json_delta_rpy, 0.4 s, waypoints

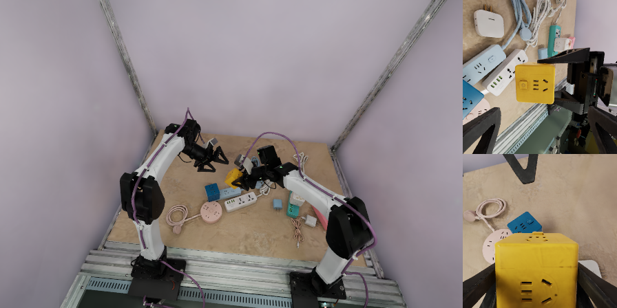R 345 34 185, 14 77 -62, 96 -26 -10, 60. L 358 111 244, -4 -78 -63, -5 -63 78, 85. Camera -90 42 871, 64 3 -77, 9 -100 3

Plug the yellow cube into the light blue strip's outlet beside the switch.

{"right": {"position": {"x": 7.4, "y": 9.8, "z": 33.1}, "rotation": {"roll": 4.8, "pitch": -4.6, "yaw": 1.3}, "grip": 0.21}, "left": {"position": {"x": -0.9, "y": -3.9, "z": 6.2}, "rotation": {"roll": -1.4, "pitch": -1.7, "yaw": -1.2}, "grip": 0.97}}
